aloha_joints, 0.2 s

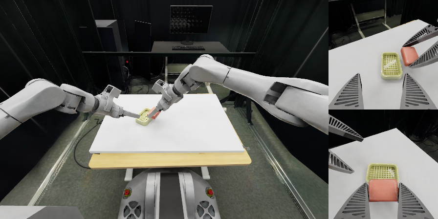R joints -7 -27 -70 -87 55 -59 12, 461 86 83, 29 50 -82, 87 -49 1, 82. L joints 57 65 17 -117 -67 56 1, 436 218 101, 59 -35 -73, -52 -85 -1, 116. Base. Camera -112 26 604, 75 0 -66, 0 -100 0
[0.994, 1.127, 0.300, -2.046, -1.174, 0.971, 0.024, 0.97, -0.127, -0.471, -1.221, -1.515, 0.960, -1.029, 0.208, 0.68, 0.000, 0.000, 0.000]

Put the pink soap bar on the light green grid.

[0.994, 1.127, 0.300, -2.046, -1.175, 0.970, 0.024, 0.97, -0.129, -0.445, -1.214, -1.490, 0.965, -1.036, 0.190, 0.65, 0.000, 0.000, 0.000]
